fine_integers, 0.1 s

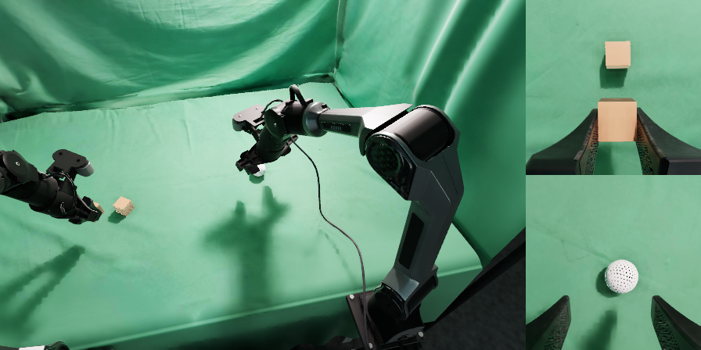R 377 -124 78, 36 15 -92, 42 -91 2, 68. L 302 267 88, 31 -24 -92, -59 -81 1, 29. Camera -160 -19 664, 64 -13 -76, -21 -98 0
37680,-12352,7816,-29371,-6545,-6056,6827,30248,26661,8791,28096,-9163,5649,2858

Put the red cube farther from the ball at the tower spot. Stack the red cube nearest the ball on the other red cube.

37855,-13324,8330,-29303,-6237,-6280,6920,30255,26661,8812,28097,-9162,5649,1846
